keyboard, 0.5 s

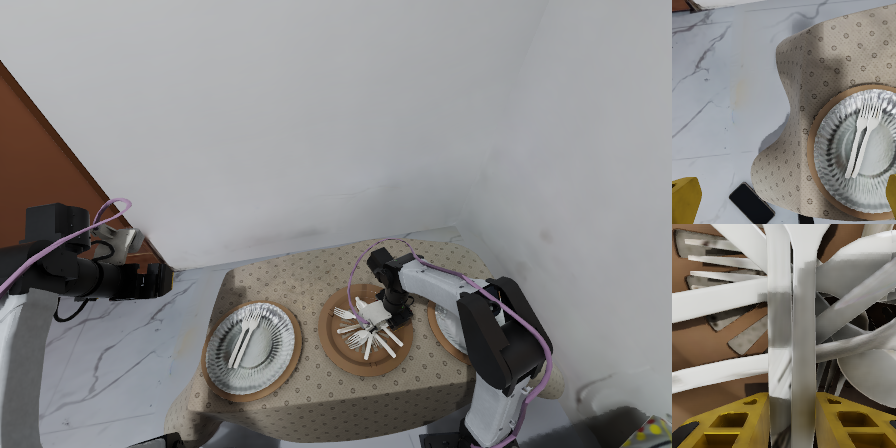R 138 766 353, 0 100 -1, -46 1 89, 21. L -403 492 305, -4 88 46, 100 1 8, 94. Camera 795, -1 73 69, 100 2 0

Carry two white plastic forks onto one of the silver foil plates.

R> d3 r10 w3 x5
